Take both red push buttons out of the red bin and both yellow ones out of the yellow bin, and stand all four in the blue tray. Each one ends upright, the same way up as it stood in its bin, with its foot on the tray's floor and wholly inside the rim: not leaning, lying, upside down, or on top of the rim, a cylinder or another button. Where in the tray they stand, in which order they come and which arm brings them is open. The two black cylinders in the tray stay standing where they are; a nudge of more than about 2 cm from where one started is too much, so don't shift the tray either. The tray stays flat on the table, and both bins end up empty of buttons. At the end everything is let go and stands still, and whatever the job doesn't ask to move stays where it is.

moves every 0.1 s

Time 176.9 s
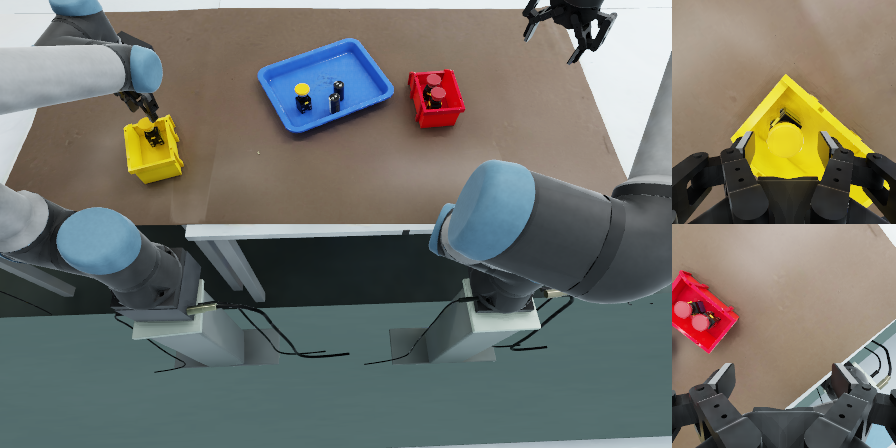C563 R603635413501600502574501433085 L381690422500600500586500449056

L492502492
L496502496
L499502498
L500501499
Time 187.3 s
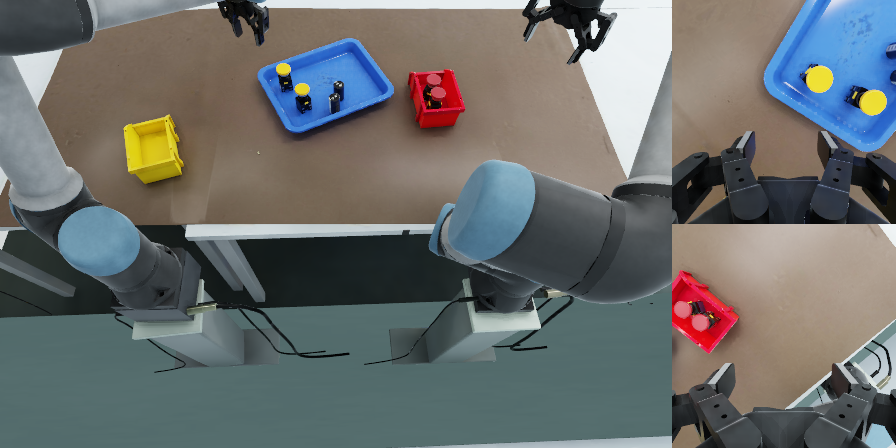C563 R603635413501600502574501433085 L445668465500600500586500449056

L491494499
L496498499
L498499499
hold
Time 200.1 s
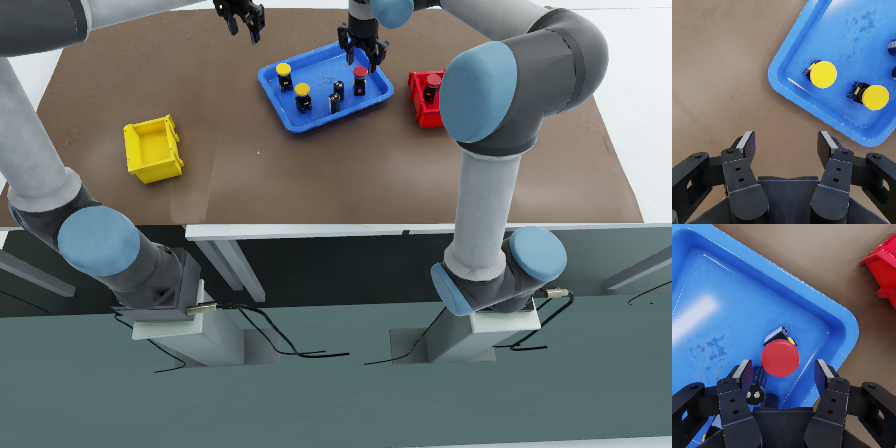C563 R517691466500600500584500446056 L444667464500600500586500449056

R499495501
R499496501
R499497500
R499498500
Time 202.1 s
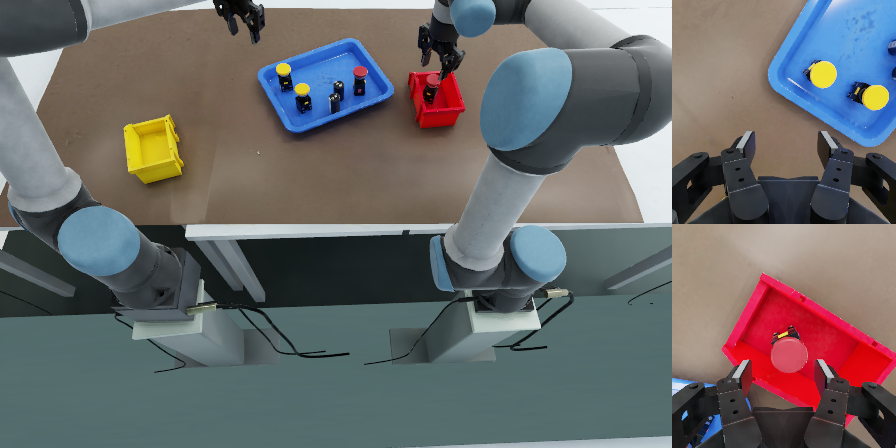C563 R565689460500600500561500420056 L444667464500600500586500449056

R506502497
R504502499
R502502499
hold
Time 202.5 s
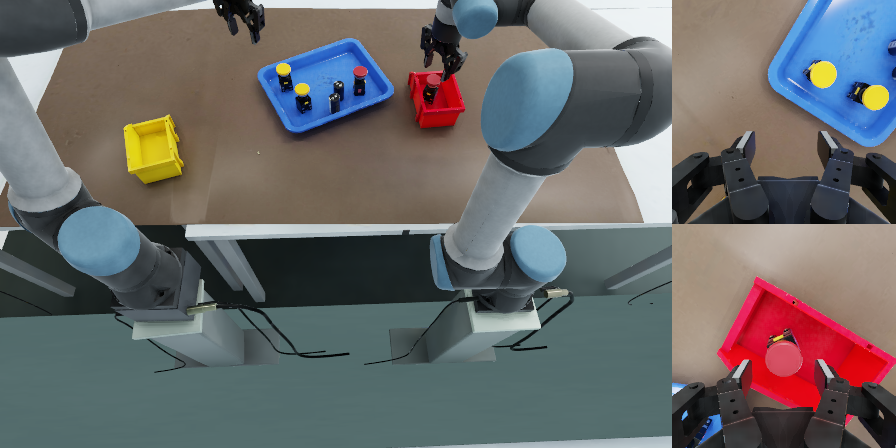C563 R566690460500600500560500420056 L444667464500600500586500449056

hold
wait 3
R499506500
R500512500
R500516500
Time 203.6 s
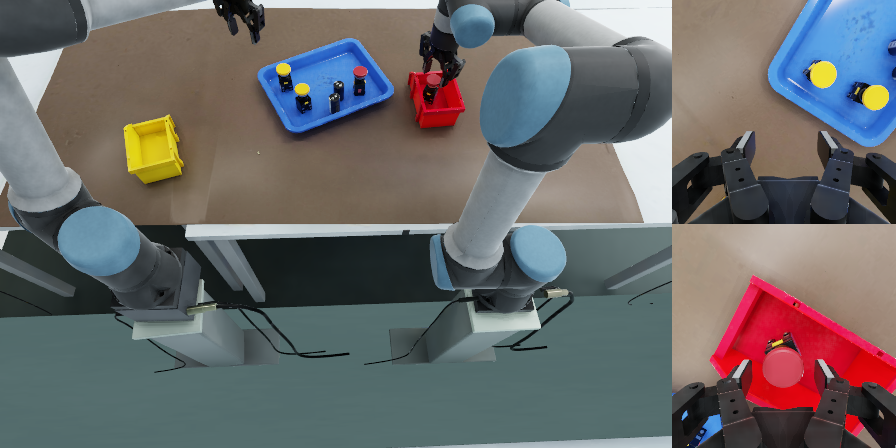C563 R566695460500600501560501420056 L444667464500600500586500449056

R500516500
R500511500
R500508500
R500504500499500500460
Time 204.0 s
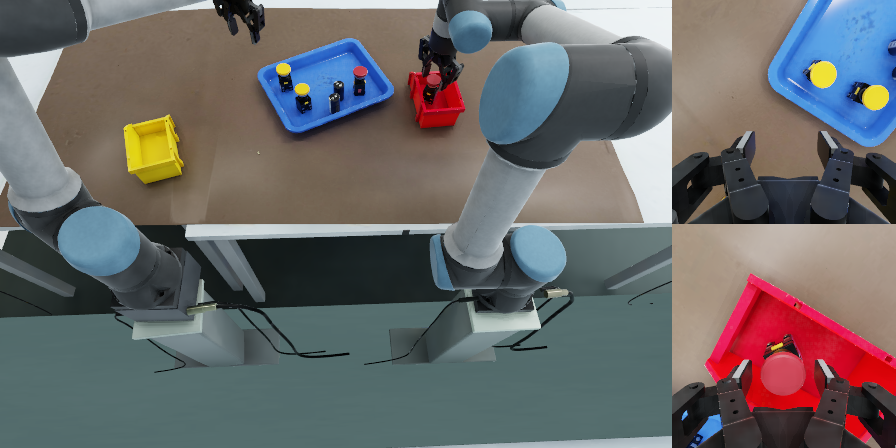C563 R566698460500600501560501420056 L444667464500600500586500449056

R500501500499500500460
R500495499499500500460
R500489500
R500472500500500500460
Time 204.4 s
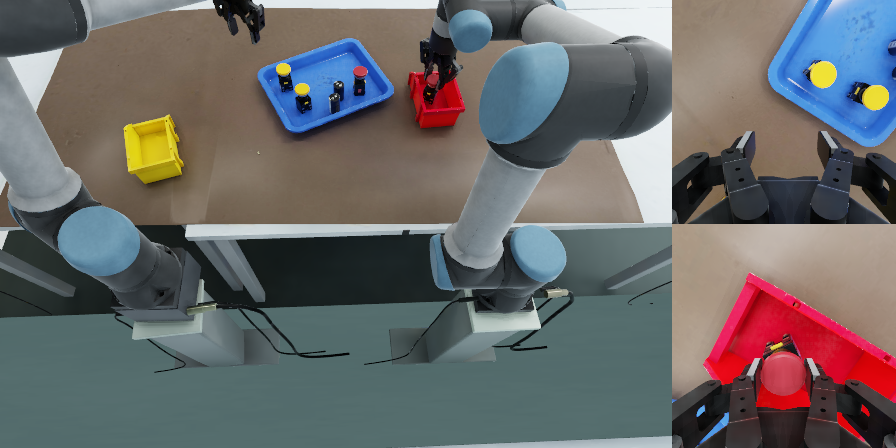C563 R566697459500600500560500420037 L444667464500600500586500449056

R500455501500500500463
R500441501500500500463
R500432501500500500463
R500436501
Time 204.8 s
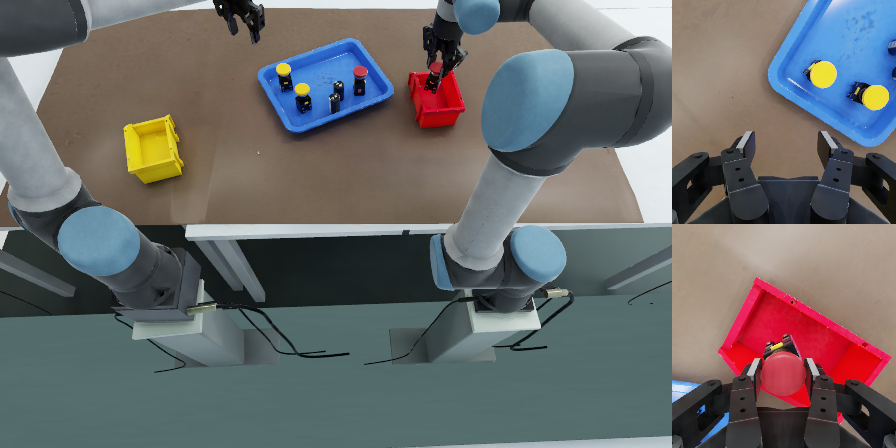C563 R566686459500600499560500420037 L444667464500600500586500449056

R500443500
R500459500
R500473500
R500484500
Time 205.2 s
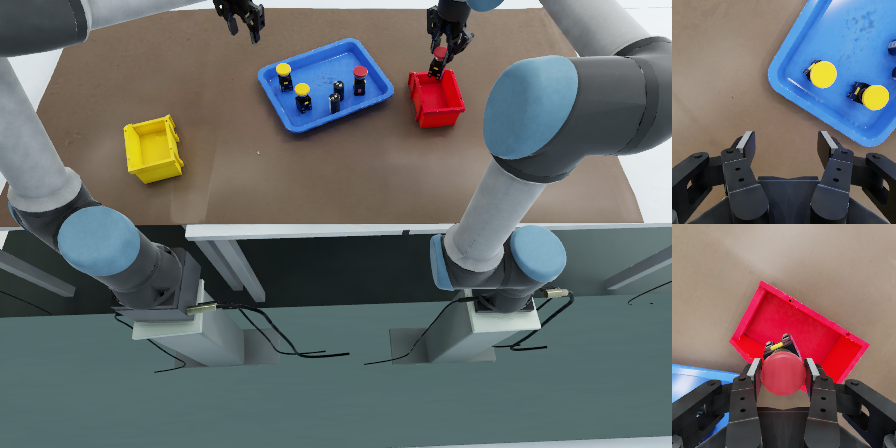C563 R566675459500600499560499420037 L444667464500600500586500449056

R500491501
R500495501
hold
hold
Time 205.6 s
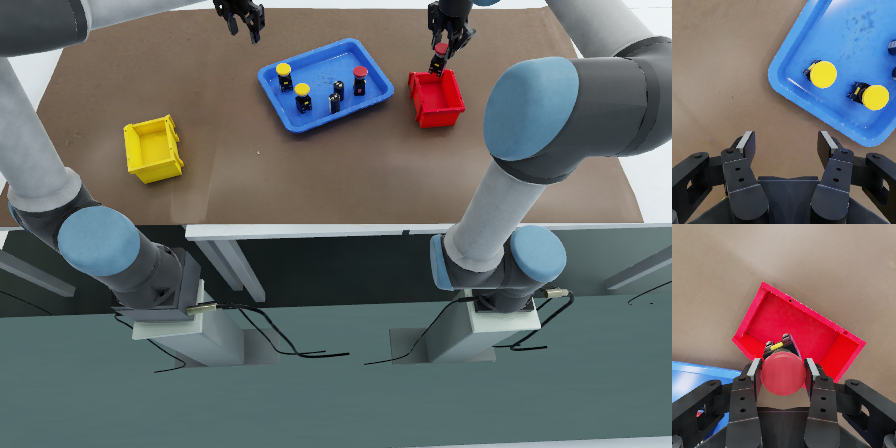C563 R566673459500600500560500420037 L444667464500600500586500449056

R500502500
R500503500
R500503500
R500503500
R500503499
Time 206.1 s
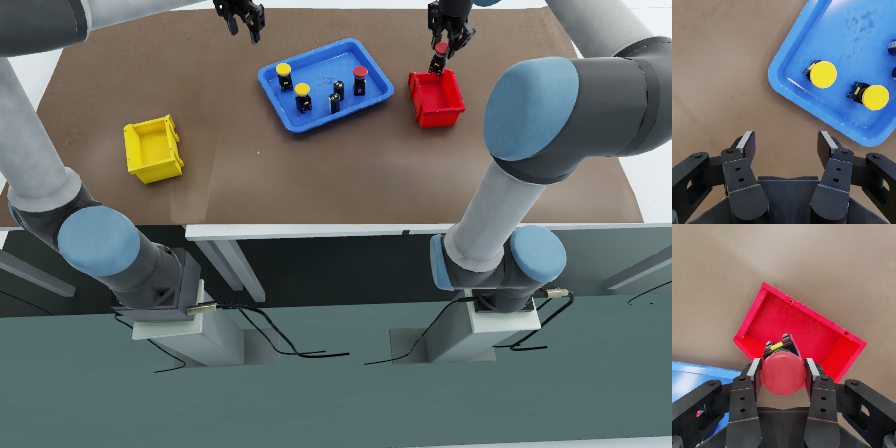C563 R566673460500600500560500420037 L444667464500600500586500449056

R500502499
hold
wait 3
R494499505
R480497517
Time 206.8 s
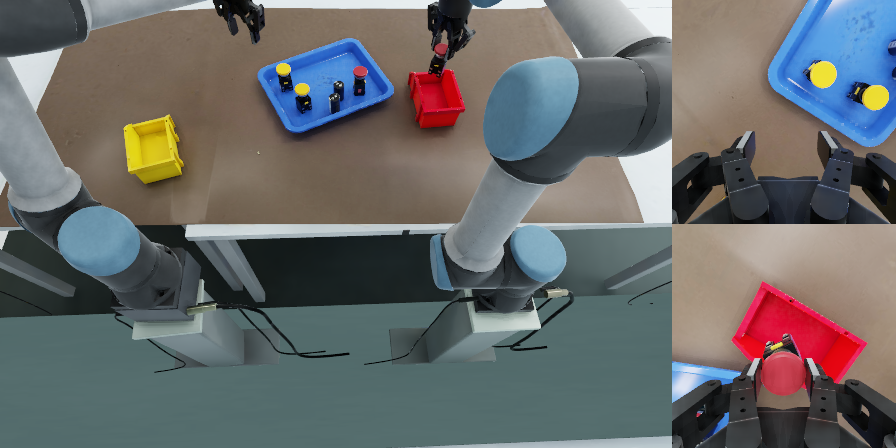C563 R566673460500600500560500420037 L444667464500600500586500449056

R458496534
R432495551
R405498563
R382503568
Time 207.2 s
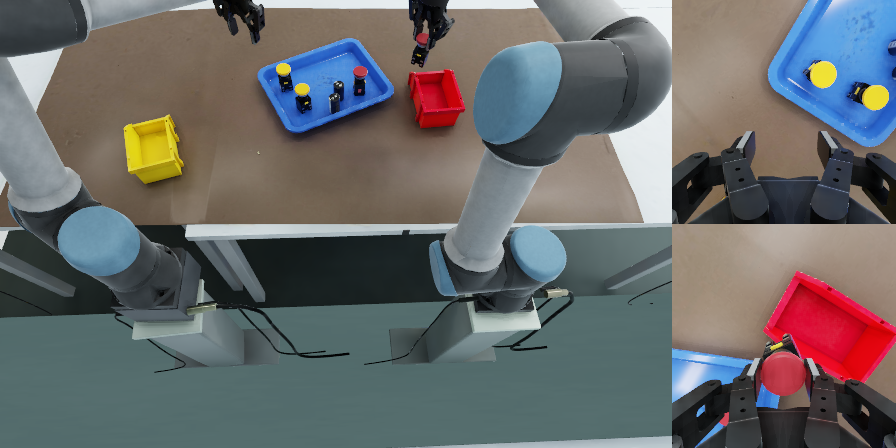C563 R552673470500600499560500420037 L444667464500600500586500449056

R402504553
R393510547
R392514538
R395517531
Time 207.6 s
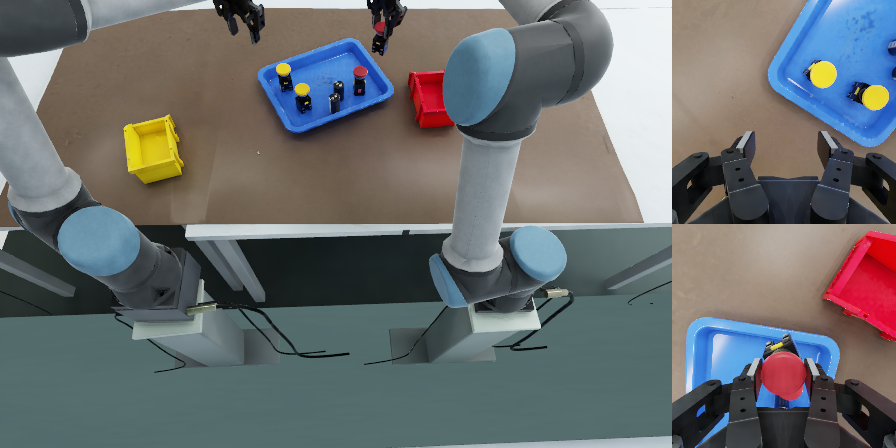C563 R526675481500600499560500420037 L444667464500600500586500449056

R411516523
R437512514
R461507508
R478504504
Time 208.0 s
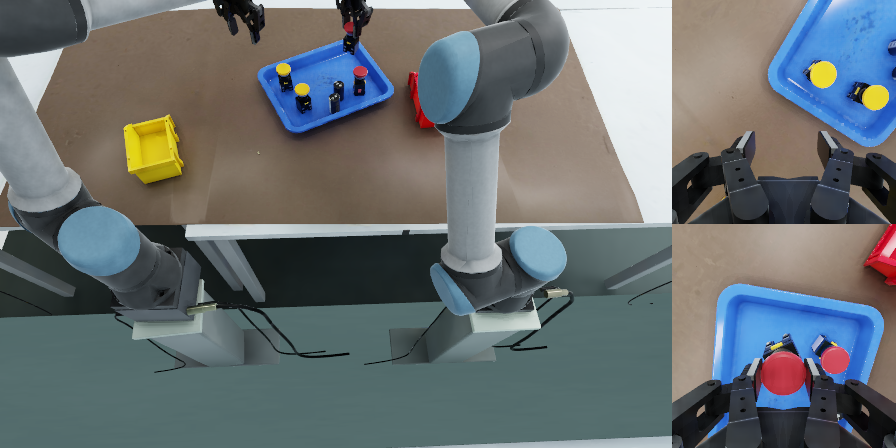C563 R509678485500600500560500420037 L444667464500600500586500449056

R489501502
R494500501
R496500501
R497500501
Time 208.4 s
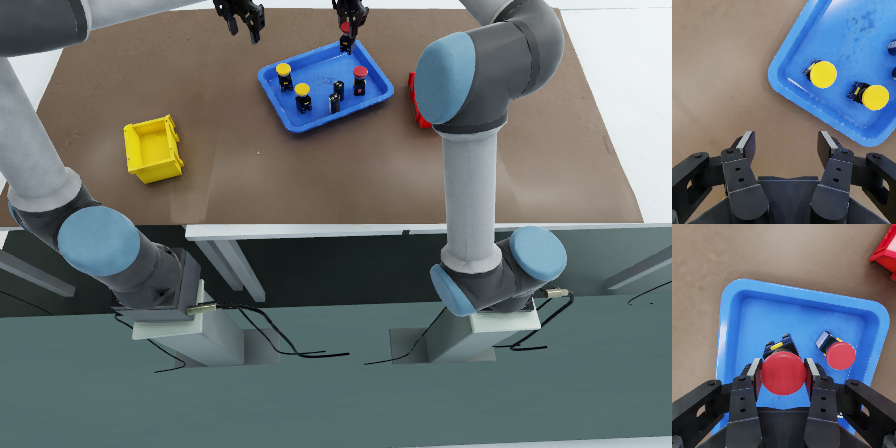C563 R507678485500600500560500420037 L444667464500600500586500449056

hold
hold
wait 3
R501506499
R501512500
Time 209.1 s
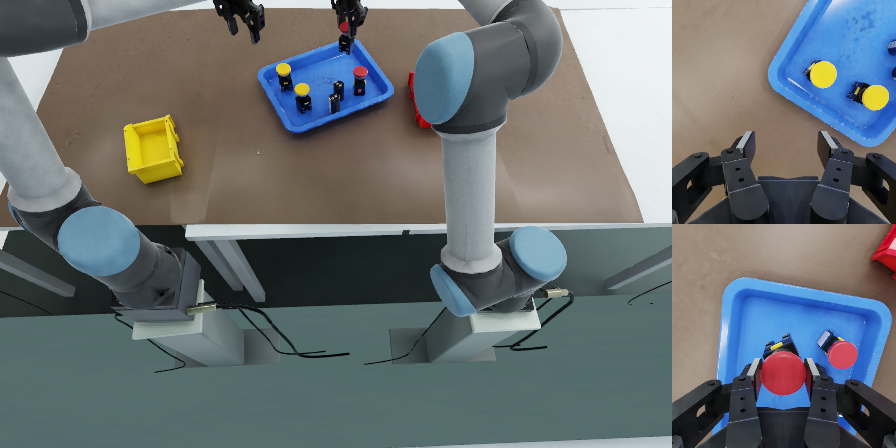C563 R507678486500600500560500420037 L444667464500600500586500449056

R501518500
R501522500
R501524500
R501526499
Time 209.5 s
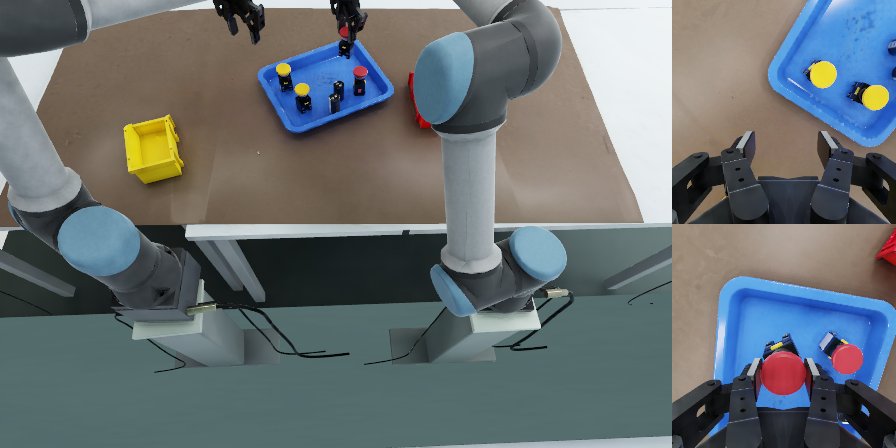C563 R507683486500600500560500420037 L444667464500600500586500449056

R501526499
R501526499
R501526499
R501526500
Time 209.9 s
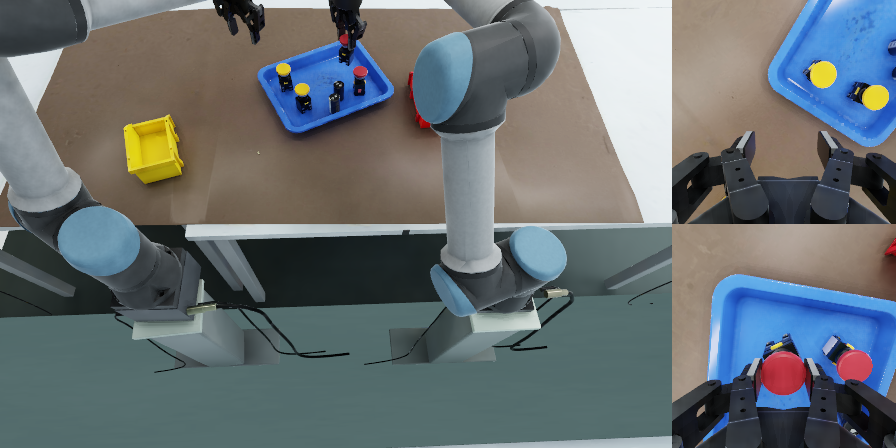C563 R507688486500600500560500420037 L444667464500600500586500449056

R501527500
R501527500
R501527499
R501527499
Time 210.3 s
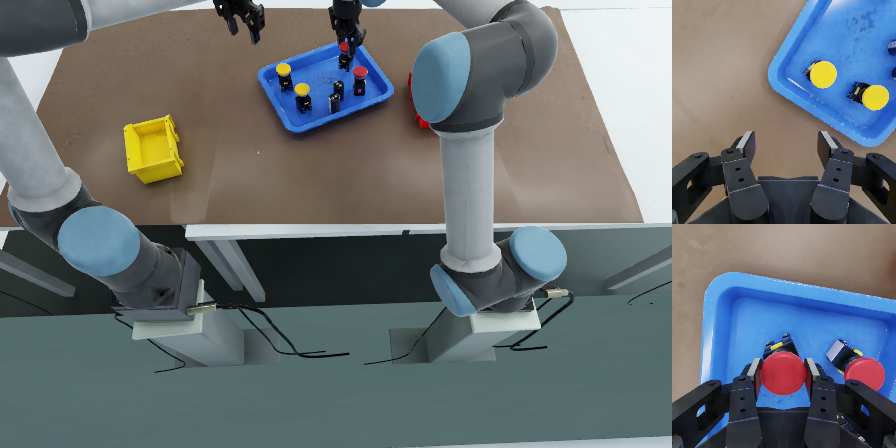C563 R507694486500600500560500420037 L444667464500600500586500449056

R501521499
R501516499
R501511499
R501508499
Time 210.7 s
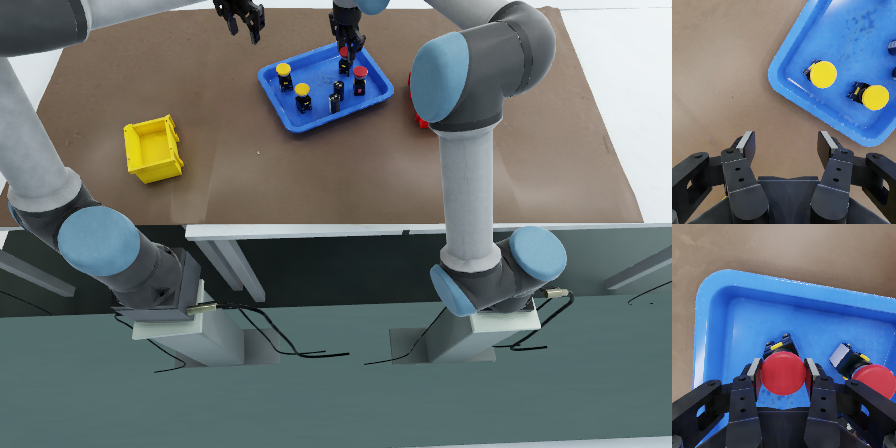C563 R507698486500600500560500420037 L444667464500600500586500449056

R501504500500500500519
R501501500500500500519
R501494500500500500519
R501487499500500500519
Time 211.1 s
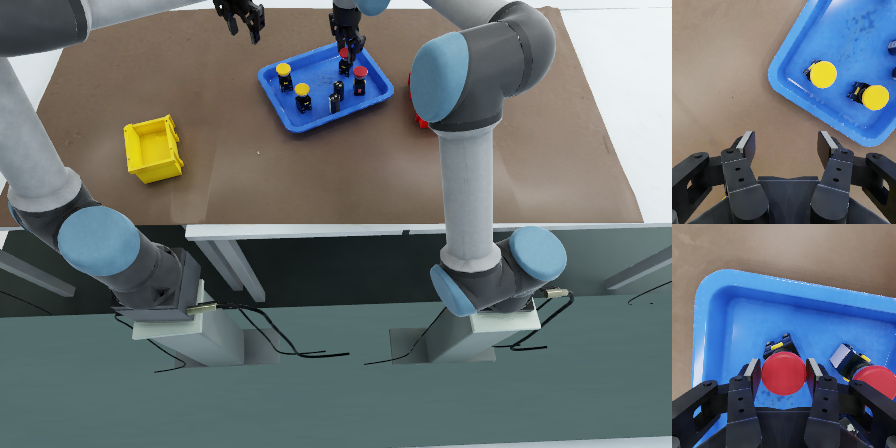C563 R507698486500600500560500420049 L444667464500600500586500449056

R501470500500500500515
R501454500
R488440491
R475431482
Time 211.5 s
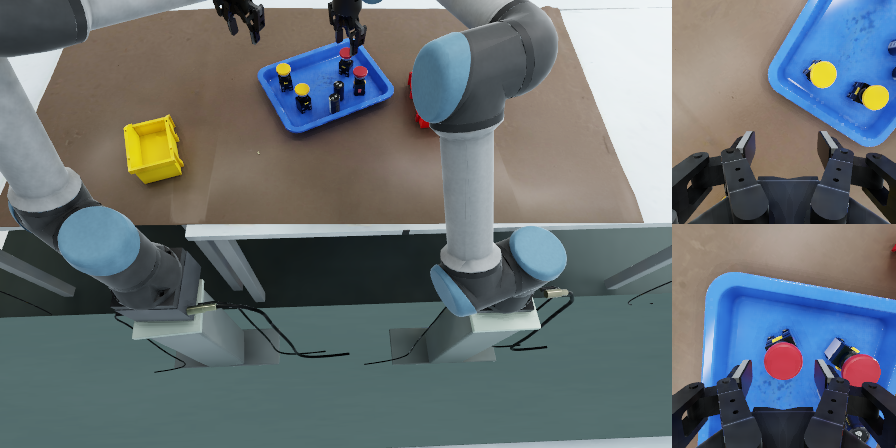C563 R506690485500600499560499420056 L444667464500600500586500449056

R463426473
R468442476
R464440473
R471452478
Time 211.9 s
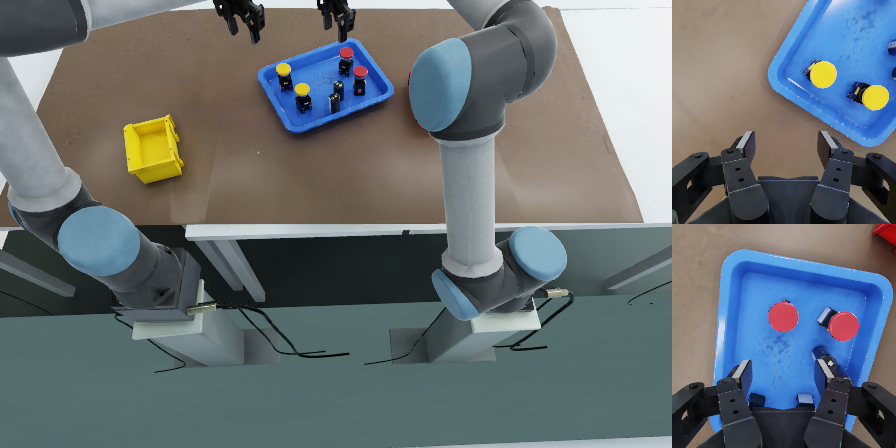C563 R498675479500600499560499420056 L444667464500600500586500449056

R475459481
R483471487
R490481492
R495488495
